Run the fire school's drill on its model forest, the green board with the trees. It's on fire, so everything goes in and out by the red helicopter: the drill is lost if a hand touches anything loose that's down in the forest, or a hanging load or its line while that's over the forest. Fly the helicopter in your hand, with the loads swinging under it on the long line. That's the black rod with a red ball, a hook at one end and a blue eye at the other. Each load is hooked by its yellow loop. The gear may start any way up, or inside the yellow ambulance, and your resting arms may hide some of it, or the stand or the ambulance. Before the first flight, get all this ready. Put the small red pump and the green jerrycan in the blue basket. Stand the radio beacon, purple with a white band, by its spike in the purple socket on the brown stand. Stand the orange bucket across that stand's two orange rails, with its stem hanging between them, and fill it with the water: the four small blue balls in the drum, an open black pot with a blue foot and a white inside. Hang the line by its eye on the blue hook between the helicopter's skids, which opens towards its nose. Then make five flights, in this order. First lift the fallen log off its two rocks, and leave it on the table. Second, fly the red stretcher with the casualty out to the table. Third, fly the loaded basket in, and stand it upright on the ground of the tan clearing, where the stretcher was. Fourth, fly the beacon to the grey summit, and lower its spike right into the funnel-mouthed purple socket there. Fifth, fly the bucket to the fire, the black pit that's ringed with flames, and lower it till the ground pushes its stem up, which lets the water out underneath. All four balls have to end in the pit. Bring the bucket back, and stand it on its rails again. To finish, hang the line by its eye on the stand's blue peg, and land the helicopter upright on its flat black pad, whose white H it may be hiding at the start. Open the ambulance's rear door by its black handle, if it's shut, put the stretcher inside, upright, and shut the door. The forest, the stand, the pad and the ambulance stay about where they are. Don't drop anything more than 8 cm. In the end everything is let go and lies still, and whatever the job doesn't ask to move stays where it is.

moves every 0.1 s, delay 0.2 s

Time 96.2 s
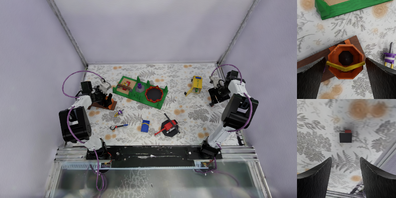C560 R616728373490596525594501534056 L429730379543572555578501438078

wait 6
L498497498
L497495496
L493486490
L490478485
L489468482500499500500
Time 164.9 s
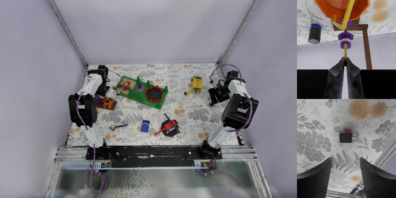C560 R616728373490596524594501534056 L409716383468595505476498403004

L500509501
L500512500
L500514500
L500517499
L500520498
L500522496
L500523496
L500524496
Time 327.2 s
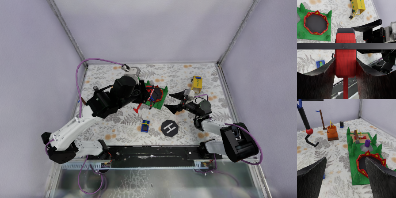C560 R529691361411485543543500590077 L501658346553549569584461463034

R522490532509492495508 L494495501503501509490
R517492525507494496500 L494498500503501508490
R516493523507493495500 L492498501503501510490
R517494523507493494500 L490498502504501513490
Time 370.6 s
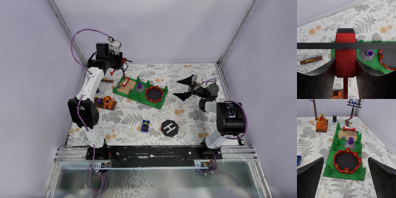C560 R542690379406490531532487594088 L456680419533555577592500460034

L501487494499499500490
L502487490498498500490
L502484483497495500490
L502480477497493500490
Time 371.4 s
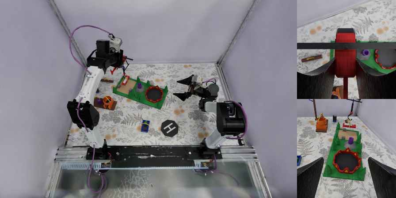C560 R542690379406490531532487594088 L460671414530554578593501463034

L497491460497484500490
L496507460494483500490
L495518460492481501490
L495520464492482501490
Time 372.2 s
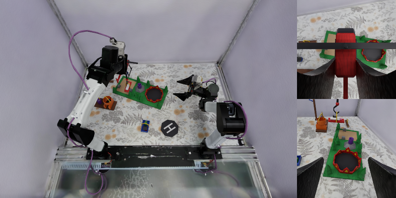C560 R542690379406490531532487594088 L468661391518552584598500479034

L492525463497479502490
L489528468496480502490
L490532467496480503490
L488533469498479503490
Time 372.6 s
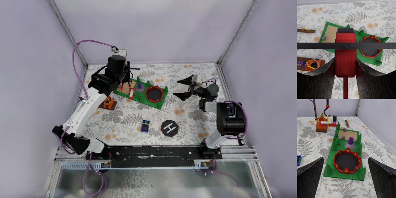C560 R542690379406490531532487594088 L471663380510552585599498490034

L486531474498480503490
L486536473498481504490
L485537476499480503490
L483532482499483504490
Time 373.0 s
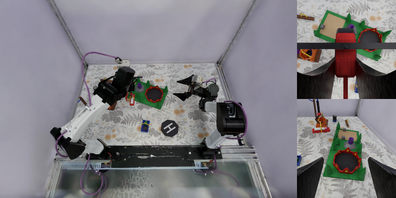C560 R542690379406490531532487594088 L475670370502554584600497500034

L484535483499484505490
L483534485500485505490
L482531488501486505490
L483530489501488505490
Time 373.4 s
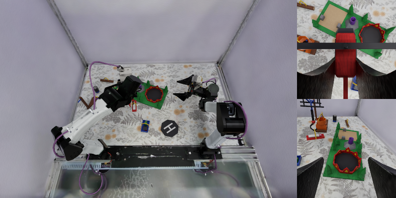C560 R542690379406490531532487594088 L475679364495555583600496509034

L483526493502489505490
L483522495503490505490
L485521497503491505490
L485518499503492504490
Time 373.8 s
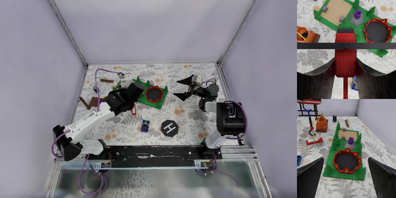C560 R542690379406490531532487594088 L475687361491557582599497513034

L485517499504492504490
L484514499503492505490
L485512499503493505490
L485512500503493505490
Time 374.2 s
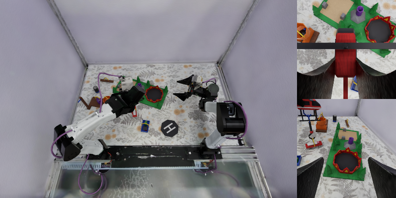C560 R542690379406490531532487594088 L475690361490557582599497515034

L484514500503493506490
L484515499502494506490
L484513499503494506490
L484511499503494506490
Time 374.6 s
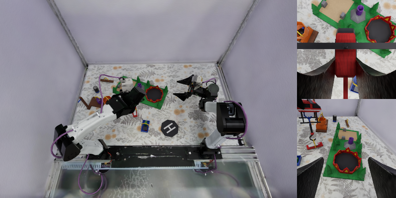C560 R542690379406490531532487594088 L475693361490557582599496515034

L484509499503494506490
L484507499503494506490
L483507499502494506490
L483507499502494506490
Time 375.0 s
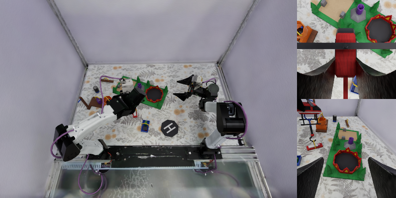C560 R542690379406490531532487594088 L475694361490556582599495515034

L483507498502494507490
L483507498502494507490
L482507498502494507490
L482507499502494507490
L482507499502494507490
L482507499502494507490
L482508498502494507490
L482508498502494507490
L484506499502494506490
L486504499502495505490
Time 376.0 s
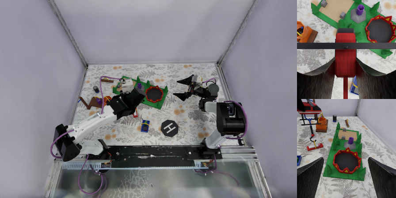C560 R542690379406490531533487594088 L474695361489556582599497516034

L487504499501495505490
L488504499501495505490
L488505499501495505490
L488505499501495505490
L488505499501495505490
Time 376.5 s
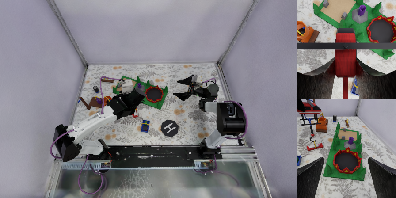C560 R542690379406490531533487594088 L474694361488555582599496517034

L488505499501496505490
L488505499501496505490
L488505499501496505490
L488505499501496505490
L488505499501496505490
L488505499501496505490
L489504499501496505490
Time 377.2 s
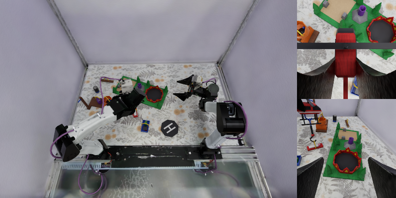C560 R542690379406490531533487594088 L474695361488555582598496517034

L491503499500497504490
L494501499500498503490
L496502498
L496502498
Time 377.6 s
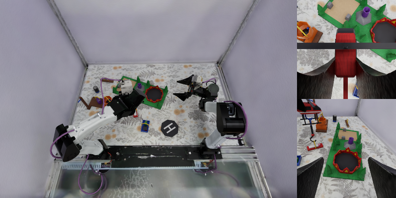C560 R542690379406490531533487594088 L472695361484554583598499520034

L496502498
L496503498
L497503498
L497503498
L497503498
L497503498
L497503498
L497503498
L497503498
L498502498
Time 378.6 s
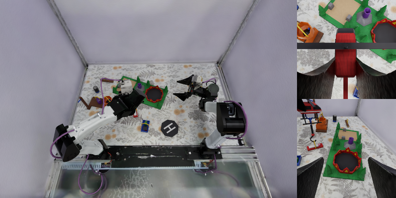C560 R542690379406490531533487594088 L472695361483553583598499520034

L499502498
L499502499
hold
hold
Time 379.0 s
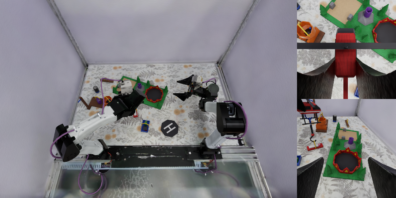C560 R542690379406490531533487594088 L471695361483554583598500520034

hold
L500502499
L500502499
L501502498
L502503497
L503503495
L504504493
L505505491
L505505490
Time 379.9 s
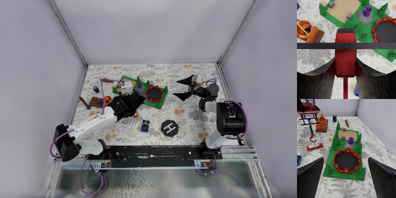C560 R542690379406490531533487594088 L472695360483554583598500520034

L505506490
L504506491
L503506493
L503506494
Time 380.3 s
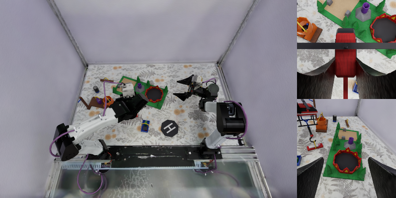C560 R542690379406490531533487594088 L474696356484553583598499519034

L503506494
L502504495
L501503496
L501503497
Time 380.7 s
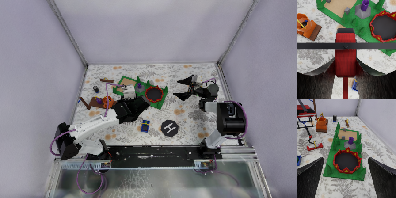C560 R542690379406490531533487594088 L476697354484554583598500519034

L501502498
L501502499
hold
hold
